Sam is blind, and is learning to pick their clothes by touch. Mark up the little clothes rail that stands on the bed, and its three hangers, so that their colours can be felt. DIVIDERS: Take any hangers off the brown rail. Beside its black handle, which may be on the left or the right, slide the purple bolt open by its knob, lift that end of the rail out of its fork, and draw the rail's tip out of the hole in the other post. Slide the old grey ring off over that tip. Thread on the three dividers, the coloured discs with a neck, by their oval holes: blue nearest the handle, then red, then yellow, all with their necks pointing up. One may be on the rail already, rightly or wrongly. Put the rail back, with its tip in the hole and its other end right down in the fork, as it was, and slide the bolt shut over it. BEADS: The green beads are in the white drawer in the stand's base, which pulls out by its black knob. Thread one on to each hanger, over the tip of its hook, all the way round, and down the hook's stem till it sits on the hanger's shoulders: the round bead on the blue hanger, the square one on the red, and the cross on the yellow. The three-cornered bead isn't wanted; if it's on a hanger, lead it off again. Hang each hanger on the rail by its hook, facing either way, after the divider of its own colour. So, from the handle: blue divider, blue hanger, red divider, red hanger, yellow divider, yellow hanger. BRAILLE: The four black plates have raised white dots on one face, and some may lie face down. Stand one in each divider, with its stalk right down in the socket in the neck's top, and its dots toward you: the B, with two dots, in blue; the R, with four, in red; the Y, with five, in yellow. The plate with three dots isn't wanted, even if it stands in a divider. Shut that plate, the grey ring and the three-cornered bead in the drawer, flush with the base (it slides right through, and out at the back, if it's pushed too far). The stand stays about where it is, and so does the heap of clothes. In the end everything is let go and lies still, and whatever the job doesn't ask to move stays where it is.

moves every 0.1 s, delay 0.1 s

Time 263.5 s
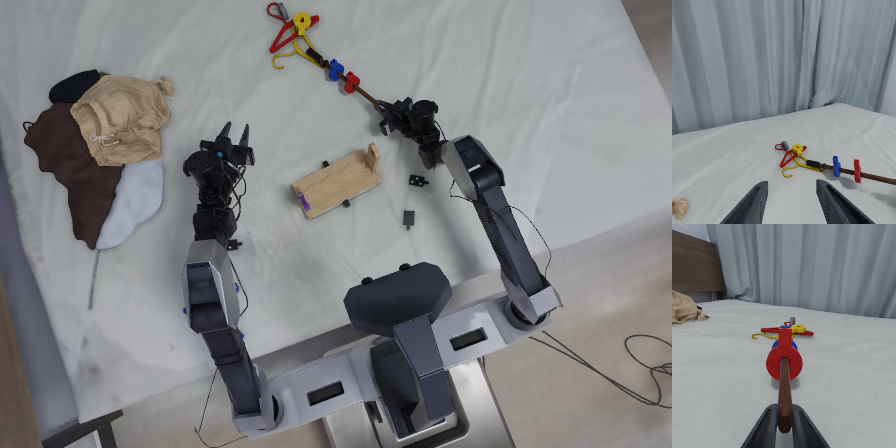C581 R524806383434537566570499571010 L441748345515533593599500484035

R509498491496499497490
R509498491497498497491
R508498491497498497491
R509499491497498498491
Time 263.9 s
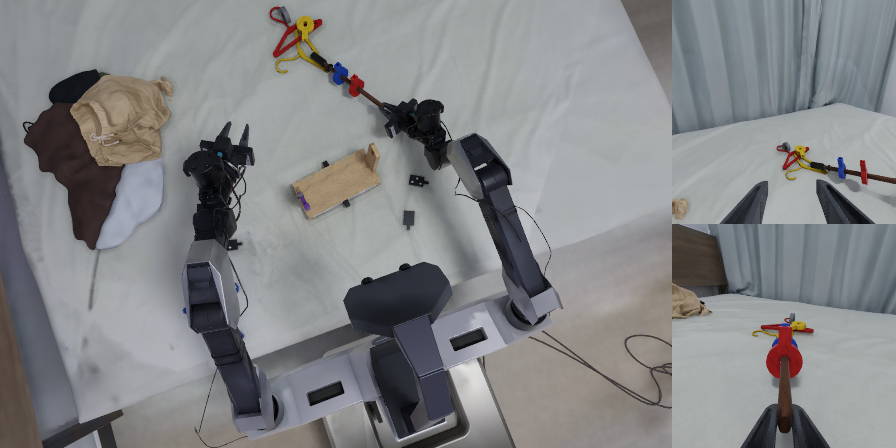C581 R528804380435541563569499572010 L441748345515533593599500484035

R509500490497499498491
R510502490498499498491
R509503490
R510504491498498499491
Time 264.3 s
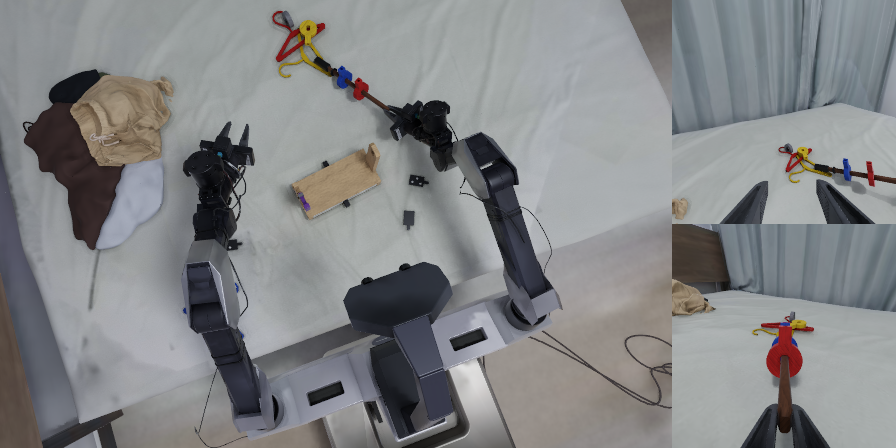C581 R531803377435543562568499573010 L441748345515533593599500484035

R510504490498498499491
R511504490498498498491
R509504491
R506504493
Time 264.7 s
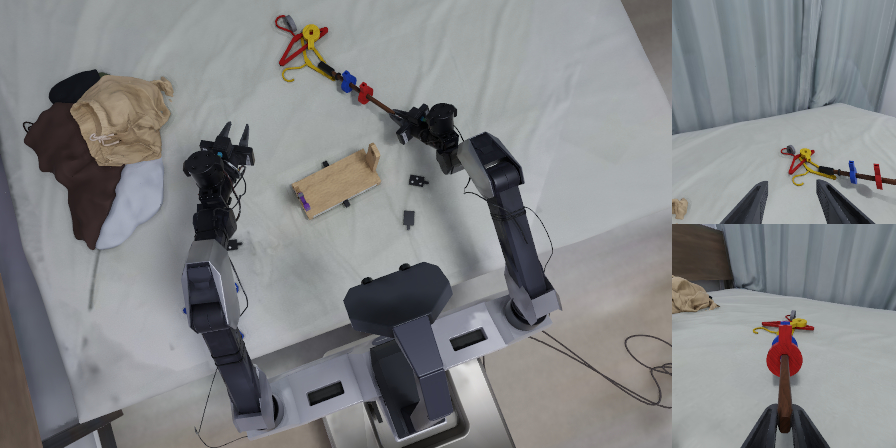C581 R535803374434545560567499574010 L441748345515533593599500484035

R505505494
R506505493
R507505493498499499491
R505504495
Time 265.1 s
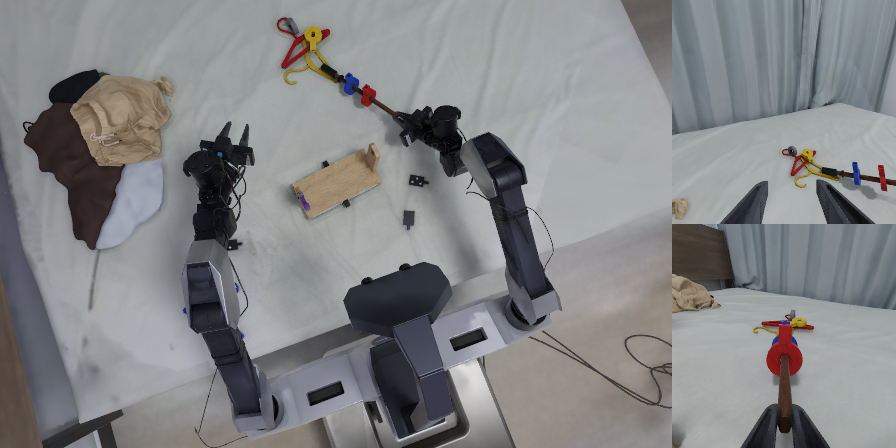C581 R537803372434545560567499575010 L441748345515533593599500484035

R505505494
R506505493498499499491
R504505495
R502504497
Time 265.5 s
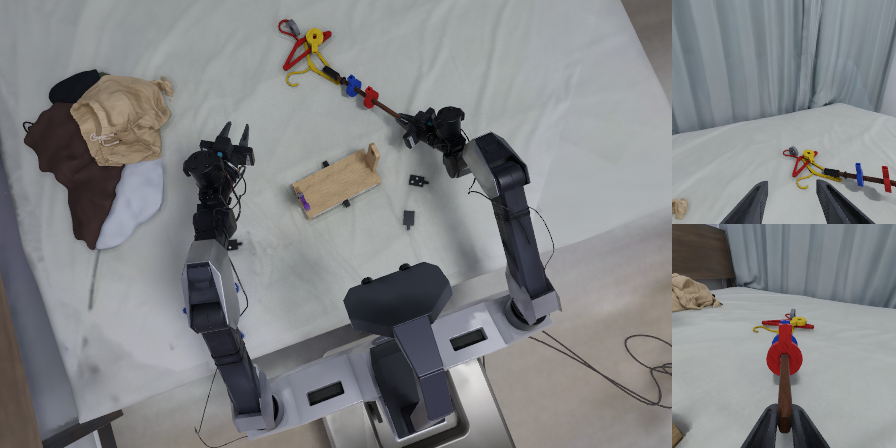C581 R539803371433545559566499575010 L441748345515533593599500484035

R500505497
R500505497
R500505497
R500505497
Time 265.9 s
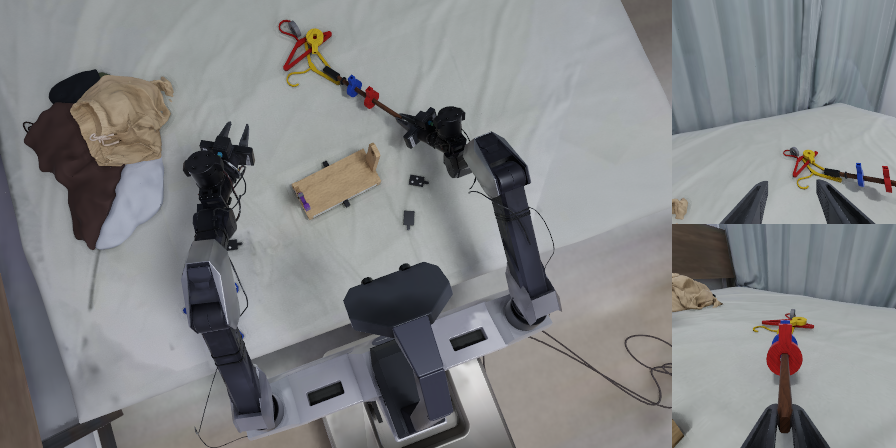C581 R539803371433546559566499575010 L441748345515533593599500484035

R500504497
R500503498
R500502498
hold
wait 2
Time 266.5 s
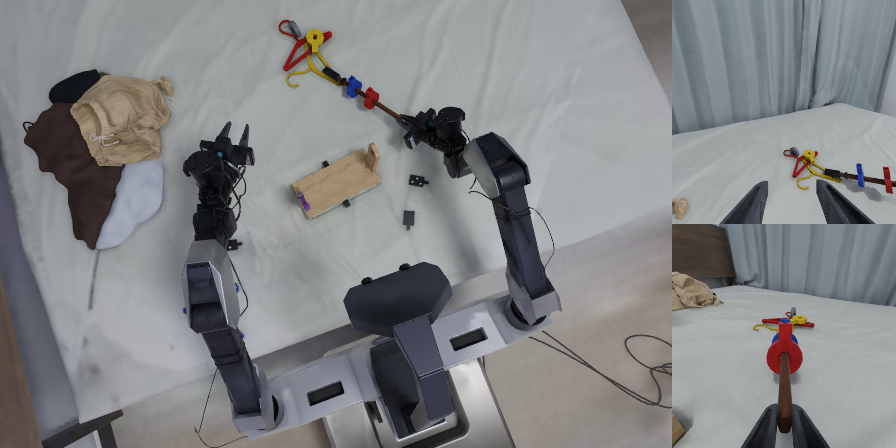C581 R539803371434546559566499575010 L441748345515533593599500484035

hold
R500498500
R500496500
R499492500499500499491
R497488501
R497485502
R497484503
